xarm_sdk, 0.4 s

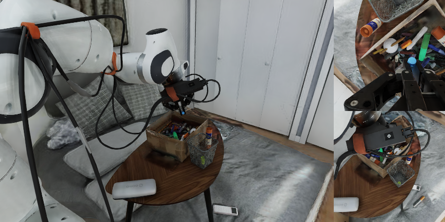R 576 23 207, 33 -5 -94, -69 66 -28, 11. Camera -38 -365 586, 71 54 -46, 59 -81 -5
arm.set_servo_cartesian([576.2, 23.4, 206.5, -163.3, 10.8, -130.5])
arm.set_gripper_position(110)

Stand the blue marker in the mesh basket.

arm.set_servo_cartesian([580.7, -25.8, 229.9, -160.8, -11.7, -106.6])
arm.set_gripper_position(4)
